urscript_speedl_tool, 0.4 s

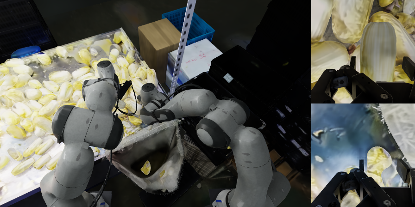R -37 1102 597, 0 100 0, -10 0 -99, 57. L -257 1019 682, 0 100 0, -42 0 -91, 78. Camera 1121, 0 84 55, 100 0 0

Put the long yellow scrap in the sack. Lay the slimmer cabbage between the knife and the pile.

speedl(in_tool([-0.001, 0.000, 0.012, 0.00, 0.00, 0.00]), a=5) # right
rq_move(87) # right
speedl(in_tool([-0.001, 0.001, 0.042, 0.00, 0.00, 0.00]), a=5) # left
rq_move(27) # left
